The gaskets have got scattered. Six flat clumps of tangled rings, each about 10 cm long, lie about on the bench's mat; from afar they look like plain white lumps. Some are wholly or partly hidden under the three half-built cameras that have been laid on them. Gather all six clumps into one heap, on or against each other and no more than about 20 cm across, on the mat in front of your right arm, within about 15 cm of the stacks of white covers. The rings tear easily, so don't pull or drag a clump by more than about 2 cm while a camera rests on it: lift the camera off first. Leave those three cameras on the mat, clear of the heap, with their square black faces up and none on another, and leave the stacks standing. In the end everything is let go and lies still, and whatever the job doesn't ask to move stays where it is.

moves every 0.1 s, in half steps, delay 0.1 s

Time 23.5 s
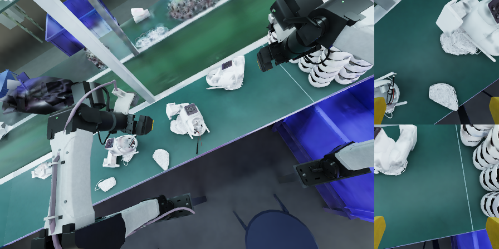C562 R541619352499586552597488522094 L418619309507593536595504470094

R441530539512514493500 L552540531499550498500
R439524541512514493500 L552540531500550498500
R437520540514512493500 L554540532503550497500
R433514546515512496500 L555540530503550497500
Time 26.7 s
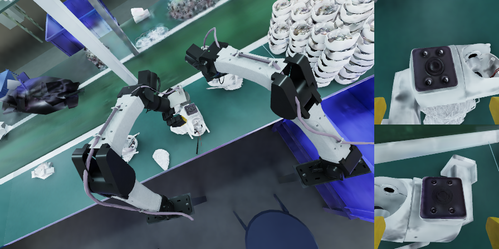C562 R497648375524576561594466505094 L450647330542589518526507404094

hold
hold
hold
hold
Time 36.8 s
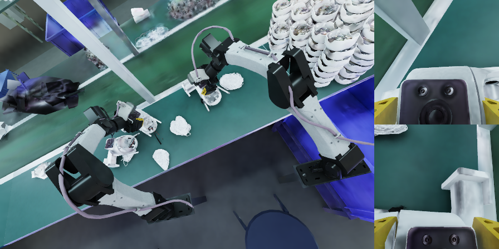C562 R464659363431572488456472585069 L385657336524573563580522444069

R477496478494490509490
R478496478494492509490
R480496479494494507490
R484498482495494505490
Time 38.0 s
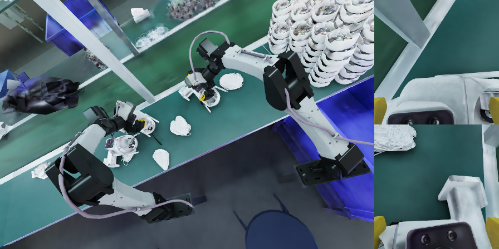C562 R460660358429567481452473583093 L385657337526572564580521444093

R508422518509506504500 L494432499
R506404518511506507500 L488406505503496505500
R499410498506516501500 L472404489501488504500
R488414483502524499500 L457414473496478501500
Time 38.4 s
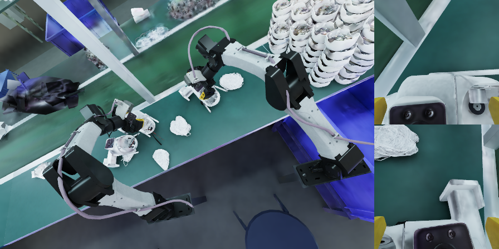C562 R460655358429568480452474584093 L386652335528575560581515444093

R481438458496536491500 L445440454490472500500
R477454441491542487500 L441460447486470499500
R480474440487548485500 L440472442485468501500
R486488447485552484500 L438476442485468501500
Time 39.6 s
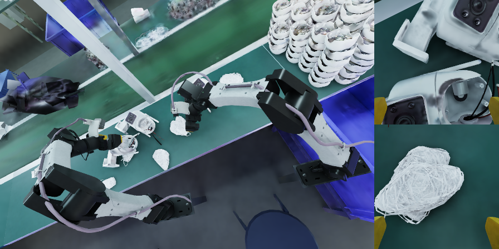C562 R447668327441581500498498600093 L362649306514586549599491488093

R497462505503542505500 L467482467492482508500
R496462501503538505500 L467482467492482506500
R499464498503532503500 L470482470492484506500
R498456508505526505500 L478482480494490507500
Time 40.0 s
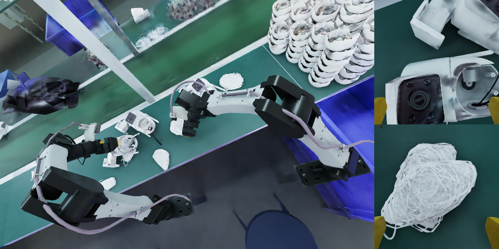C562 R446671323444582506512501599093 L358649301510588547599490498093

R499456512507524506500 L479482483494492509500
R501458513507522506500 L479482483494492509500
R500462508507522506500 L480482481494492509500
R499464504507520506500 L478482480494492507500
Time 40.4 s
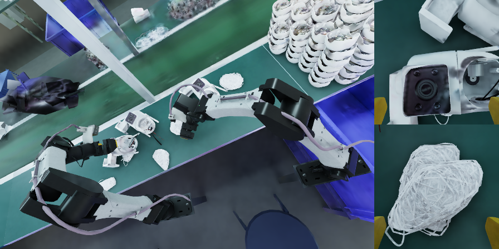C562 R445672321444583509519502598093 L356650299509588546599489502093

R499464504507522506500 L480482481492490506500
R500464508507520504500 L479482483494492507500
R503460513507518504500 L484484488494494507500
R504460519507514506500 L488484491496496507500
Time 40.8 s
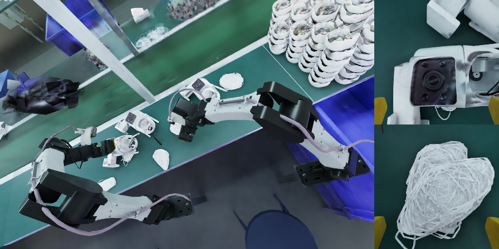C562 R444673319445583510523503597093 L355649297507589545599489506093

R503458521509512506500 L489484493496498507500
R504458519509510506500 L489484495496498507500
R504458519509510506500 L489484495496498509500
R504460517507510506500 L489484495496498509500
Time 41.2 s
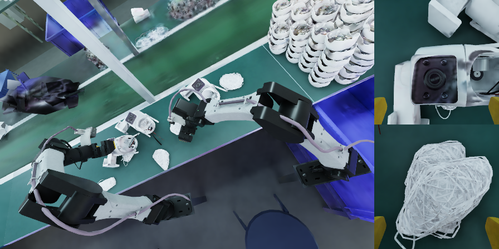C562 R444673319446583512525503597093 L355649297507589545599489507093

R501462515507506506500 L491486496496500507500
R500474510505504503500 L495486497
R501492504 L498490500
R501504502 L500494500
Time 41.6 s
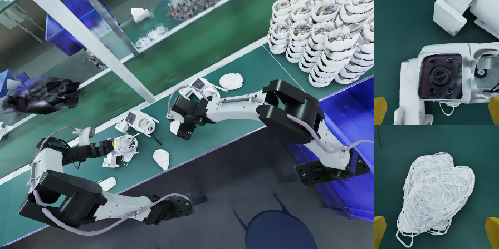C562 R444667321444581517528500596093 L353648296504590543599491508093

R502506500 L502496500
R500506498
R500504498
R500504498
R500504500
R500504498
R500504498
R500504500
R500504498
hold
R500504500
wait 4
R495504497497516497500
R491504496497532497500
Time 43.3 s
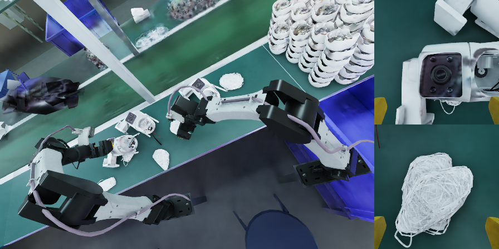C562 R444667321444581517529500596093 L353648296504590543599492508093

R483502494495546495500
R474498496497552497500
R473504502497558497500
R478510505497560495500
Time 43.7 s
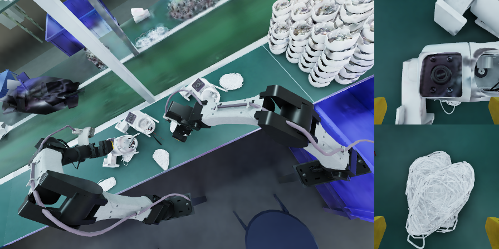C562 R443667319451584525546500589093 L353648296504590543599492507093

R479514509499562496500 L504516509502500499500
R479514511499562498500 L508534518
R480518516500562498500 L509546521503500497500
R481522518502560500500 L522558518500498490500
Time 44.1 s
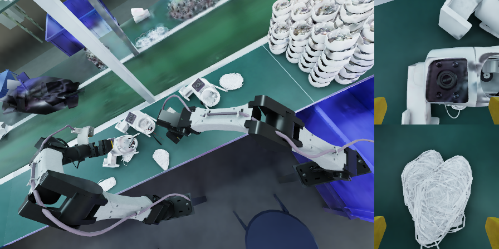C562 R440668318465587535569498573093 L352648298501589545600496507093

R486518517503544503500 L520550511499496487500
R488522518503528503500 L519548507497496487500
R488522518503516503500 L515546506497496487500
R488526518504510501500 L515550506497496487500
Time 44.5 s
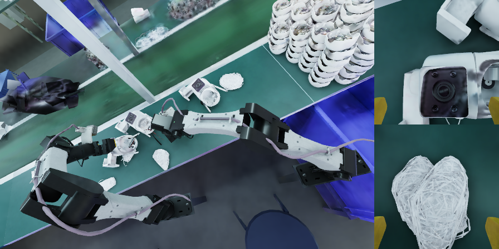C562 R438670320473587541581498558093 L353650300500589546600497506093

R492530517504506499500 L515552506495496486500
R495524513 L518552502495496486500
R496522516 L516552502495496486500
R494522515 L516554502495496486500
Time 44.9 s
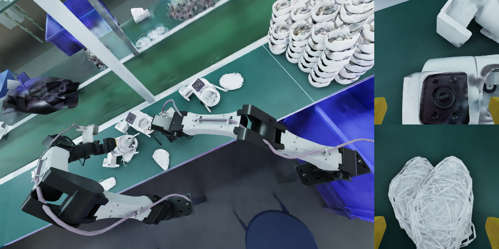C562 R438673320474587541582498557093 L353651301500588547600497506093

R494528517 L516554504493498486500
R498532516 L516556502493498486500
R501530515 L515552499493496486500
R501522513 L513546499495496486500
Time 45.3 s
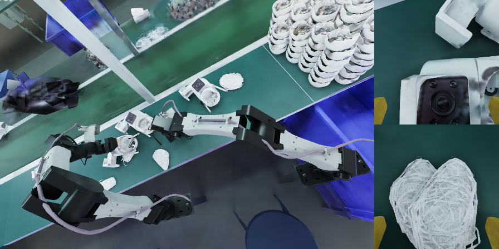C562 R437674321473587542582499557093 L353653302500588547600497506093

R499518512 L515546497495496486500
R501518513 L515546497495496486500
R500516510 L515546497493496486500
R498506508 L513536497495498488500
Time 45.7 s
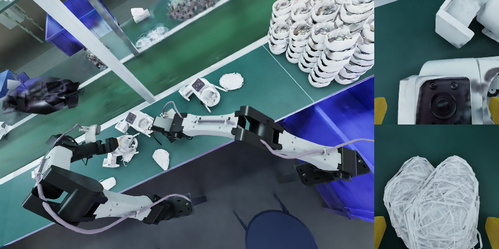C562 R437677321474587542583497556093 L353655302501589546600495507093

R497496505 L508518500498498493500
R495492503 L504506501
R496494501
R498496501
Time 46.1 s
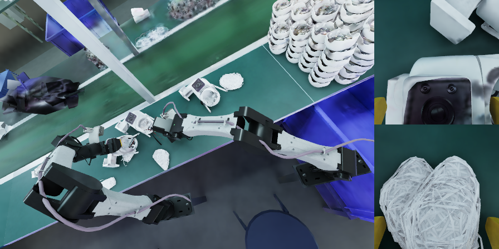C562 R437677322474586543583497556093 L355658302504589544599491508093

hold
hold
hold
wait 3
R500502500498500500460 L499500498500500500460
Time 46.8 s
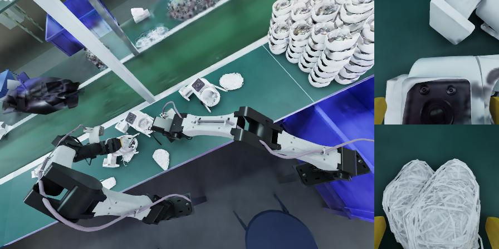C562 R436677322474586543583497556093 L355659302505589545599491508093

R500502500498500500460 L499500498500500500460
R502500499498500500460 L499500498500500502460
R507508498499500498460 L497500497500500502460
R507510498499500498460 L497500497500500502460
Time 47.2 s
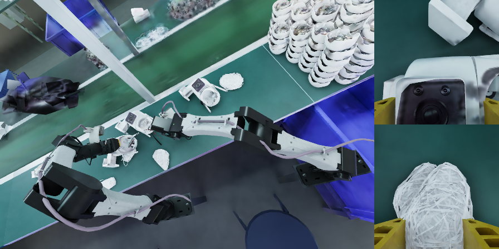C562 R435675322473586544583498556042 L355659302505589545599490508070

R507510498499500498461 L497500497500500502460
R507508498499500498462
R507508498499500498462
R507486498499500498463
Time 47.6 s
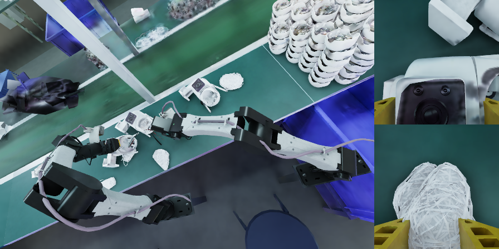C562 R436676322473586544583498556038 L355659302505589545599490508070

R507464498
R525446498
R542432498
R564430499
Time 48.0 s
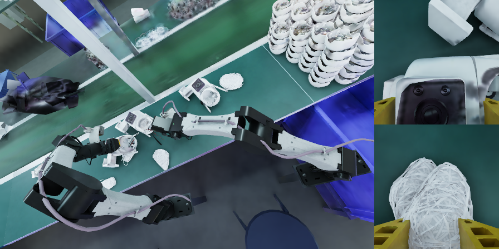C562 R439675321476587543583495555038 L355659302505589545599490508070

R567428504502498509490
R567426506503498511490 L499486498
R565426505503496513490 L499474498
R563434503505496514490 L498456500
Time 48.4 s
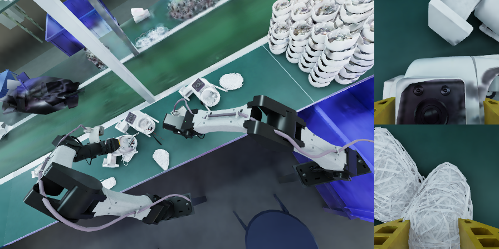C562 R454673321479588542584494554038 L355659302505589545599490508070

R565442501503494511490 L496436501
R565448501504494509490 L488420505502498509490
R565450501504494509490 L473404516508496516490
R563450503505494512490 L460394521513494522490
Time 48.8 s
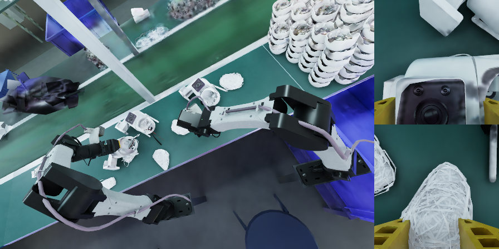C562 R468672320479588542584494554038 L357657300509591540599486509070

R565452505505494512490 L458390521514492520490
R564456509503494511490 L452394521514492520490
R563458511504494509490 L445398524514492520490
R563460513504494509490 L437412522512490517490
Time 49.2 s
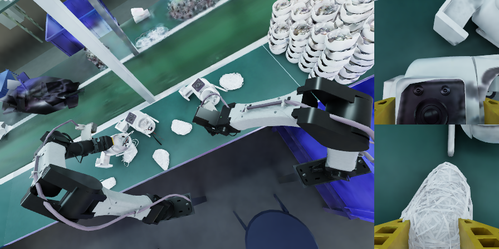C562 R482671320479588542584495553038 L352648302503591542599492510070

R563462513506492510490 L432430517511488515490
R562464517505492512490 L429450514507488512490
R561466519506492510490 L429456512505488512490
R560468523504492509490 L429456514507488512490
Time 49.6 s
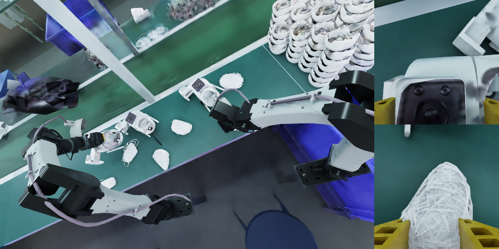C562 R496671322478588542585496553038 L344643305497590544599497513070

R558468524504490509490 L429454514509488513490
R557468528506490510490 L429456512509488513490
R557470530506490508490 L429458512509488514490
R556472532506488508490 L429460512507488514490
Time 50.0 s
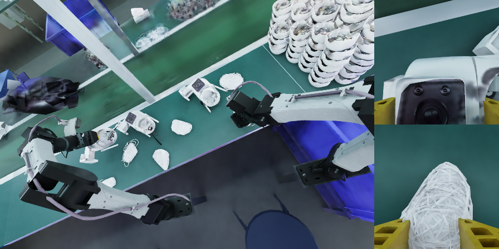C562 R510671326478588541586497551038 L335643307492589544599500517070

R554474534506488508490 L427462513509488514490
R553474535506486508490 L427464513509488514490
R550474539506486508490 L427468511509488514490
R550474541508486508490 L427472513508488516490
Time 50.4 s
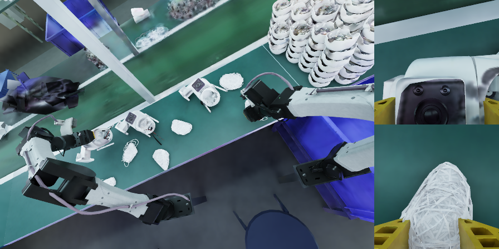C562 R523671332479589541586497550038 L326645309488589544598503520070

R547474542508484508490 L427474511508488516490
R549476543508484508490 L432480510508488516490
R548476547508484508490 L434484509510486517490
R546478546511484507490 L443492507508486516490
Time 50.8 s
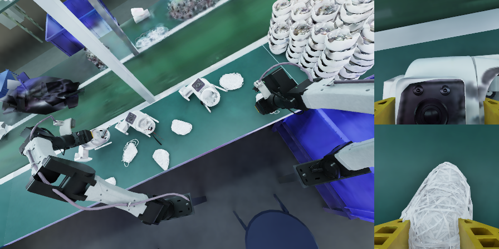C562 R536672338479589540587499549038 L318649311483588544597507524070

R546480546511484507490 L450498504508486516490
R547488544509482506490 L465512500505488512490
R544494541507482504490 L479524495502488507490
R523494532507482504490 L485518492501490502490
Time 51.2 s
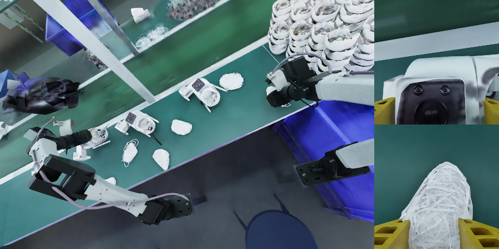C562 R547672344477588541587500549038 L311653313474585546595514528069

R512492534509484504490 L487508493503492503490
R508492535511486507490 L486500497503492505490
R510496535509488504490 L488496497503494505490
R507492532509488504490 L488492497503494505490
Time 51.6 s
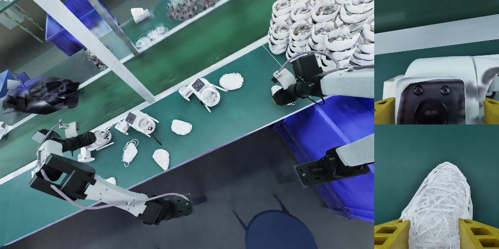C562 R553676347476589539586500551038 L311659312473585545594514530069

R497486528509490504490 L488484499505494505490
R491484527511490505490 L488484499505496505490
R488486526511490505490 L488486499505496505490
R490492524511492505490 L490490500503496505490
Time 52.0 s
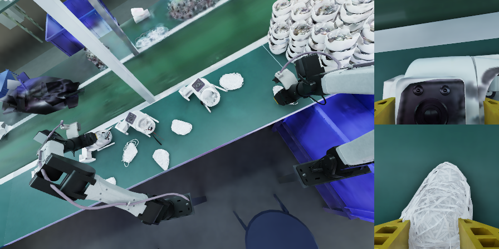C562 R554678348476589539585500553038 L311660312473585545594514531069

R491498520509492504490 L488494499503496503490
R492502515507494504490 L488496499503496503490
R492504508503494503490 L488498499503496503490
R492502506503494503490 L488500499
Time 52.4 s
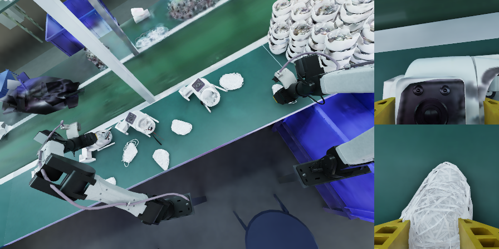C562 R554678350475587542585499553038 L311660312473585545594514531069

R492500506503494503490 L488498499
R495500505501494502490 L490498500
R495500503501494502490 L490498498
R493500502501494502490 L490498498
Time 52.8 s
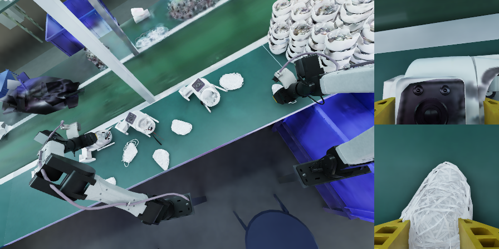C562 R554679350474587542585499553038 L311660312472585546594514531069

R493500502501494502490 L490498498
R495500503 L490498498
R495500503 L490498498
R496500501 L490498498
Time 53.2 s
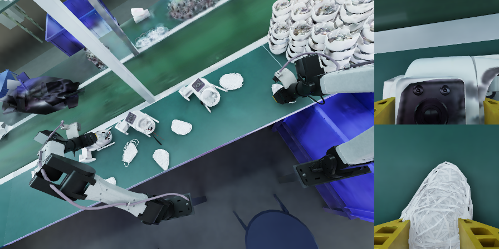C562 R554679351473587542584499554038 L311660312472585546594514531069

R496500501 L490498498
R496500501 L490498498
R496500501500498500540 L490498498501496502525
R496500501500498500540 L490498498501496502525
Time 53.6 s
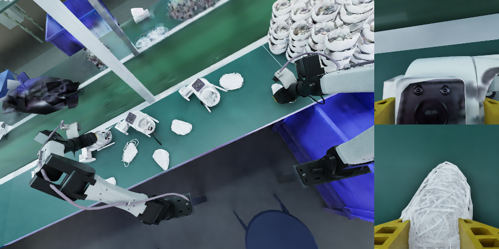C562 R554679351473586542583499555042 L311660312472584546594515531071

R496500501500498500540 L492498498501496502520
R500500500498500500519 L497498495
R500486500498502500512 L497476495
R500472500 L495454495
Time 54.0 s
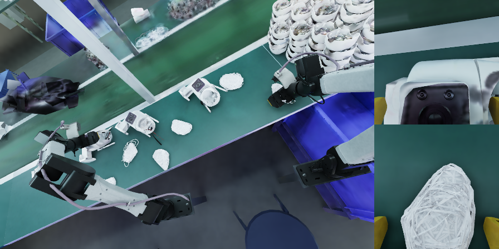C562 R553678351471586542583500556091 L310660312471584546594515531093

R497454503500500500500 L493426496
R491436510 L481392504504498507500
R475432529510492502500 L492390498506504508500
R459428550515484508500 L509402490506510508500
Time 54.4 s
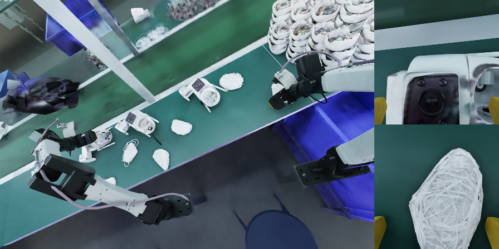C562 R554678348472589535582503557093 L312655311475586544594512531093

R445434559518476511500 L534432477508520502500
R432448551514470512500 L550438473512532503500
R429464540510466511500 L565454468514538501500
R429466538510466511500 L573474468515542499500
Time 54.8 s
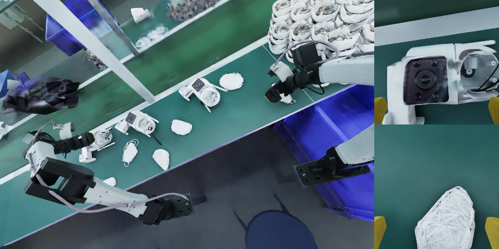C562 R548672354466587536577504564093 L317651306481587545596508525093

R429464540514466512500 L574488473515544497500
R429464540513466513500 L572492476517544498500
R427466540513468513500 L569490478518544500500
R427466540513468513500 L572490476520544501500
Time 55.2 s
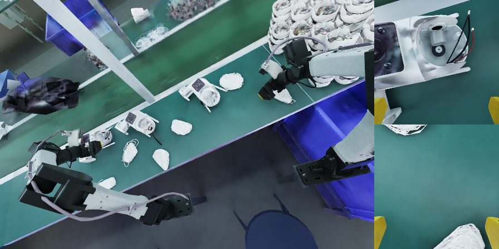C562 R540672359457585531566506575093 L329656300496587550600500508093

R425466539515468514500 L569490478524544502500
R425466537515466514500 L569492478526542502500
R425466537515468516500 L569494478526542502500
R425464537517468516500 L569494478528542503500
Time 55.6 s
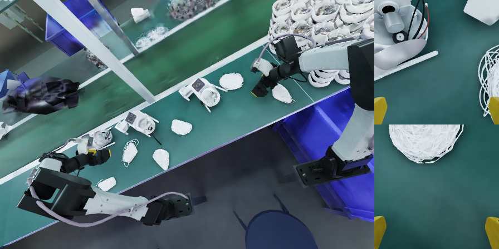C562 R531672365448581527555507583093 L340662294510583555599495491093

R426464536517468516500 L567492479530542505500
R428464534517470516500 L560492480530538505500
R442464527515476514500 L542482489527530509500
R447466522514480512500 L534480494527526509500
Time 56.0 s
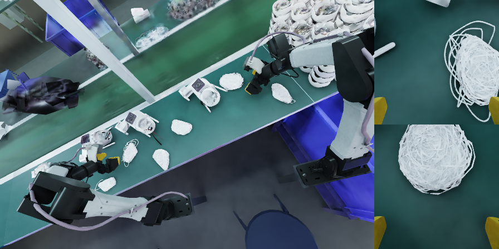C562 R523672369440577523543507590093 L350667288523578559596492474093

R452466521514482512500 L532480495525524508500
R454466522514484512500 L532482493523520506500
R458466519512484511500 L526482496521518507500
R463464518512488509500 L516478500519512507500
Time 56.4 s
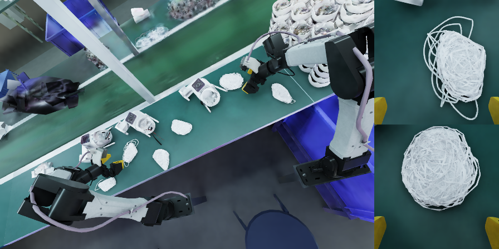C562 R519672371436574521537506593093 L356669286529574561593494464093

R465464516512488509500 L512478501517510506500
R466466514511490507500 L512478501516510504500
R465466516511490507500 L515480499516510502500
R465466516511490507500 L515484499516510502500
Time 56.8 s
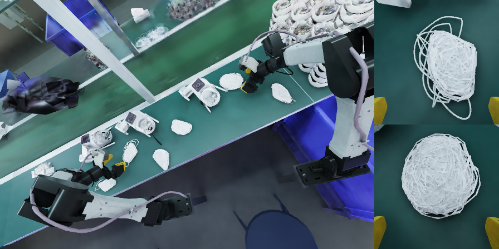C562 R517672372434573520534505594093 L358669285531572562591496459093

R465466516510490509500 L516488500516508502500
R466468514510490509500 L515490499514506501500
R469470511509492506500 L510488502512506501500
R473468510509492506500 L503484505512504503500
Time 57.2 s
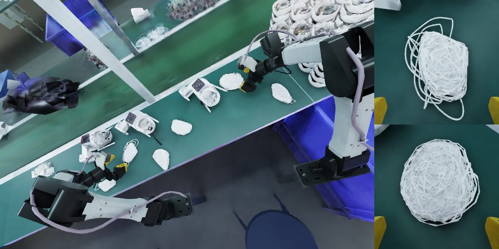C562 R516672373433572519532505595093 L360670284533570563590497456093

R474466512511494507500 L503484505510502502500
R474466512509494506500 L501484504510502500500
R477468511509494506500 L501484504510500500500
R480472507507496504500 L499486504508500502500
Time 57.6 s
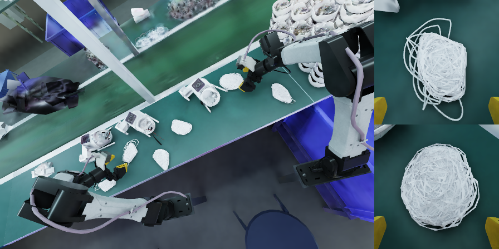C562 R514671374432571519531504595093 L360669284534569564589498455093

R489484502 L499488506
R495488503 L499492504
R499488504 L500492502
R499490504 L500494502
